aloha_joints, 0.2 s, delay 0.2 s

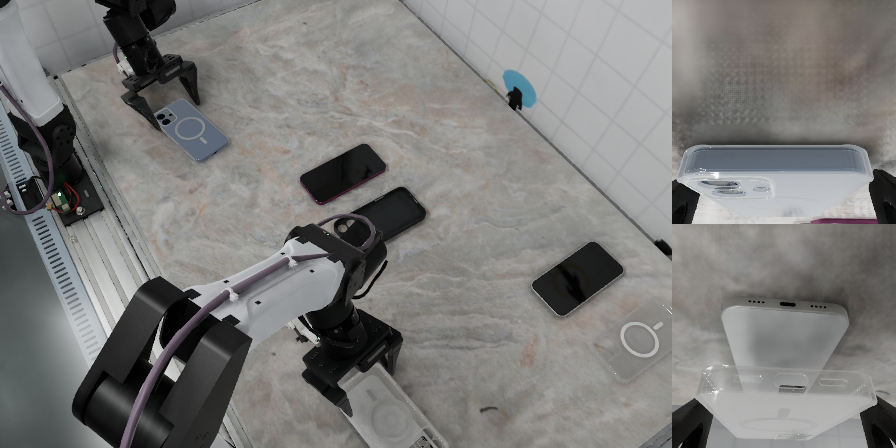R joints 25 89 51 -60 28 -76, 229 -296 56, 8 -49 -87, 98 20 -2, 77. L joints 27 94 45 -49 29 -72, 227 333 14, 12 -49 -86, 98 22 1, 87. Camera 69 -465 832, 29 45 -85, 84 -54 0
[0.478, 1.648, 0.788, -0.857, 0.504, -1.251, 0.94, 0.428, 1.547, 0.883, -1.047, 0.490, -1.325, 0.82]

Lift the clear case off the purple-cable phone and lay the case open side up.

[0.480, 1.662, 0.806, -0.880, 0.500, -1.240, 0.95, 0.428, 1.546, 0.883, -1.047, 0.490, -1.324, 0.77]
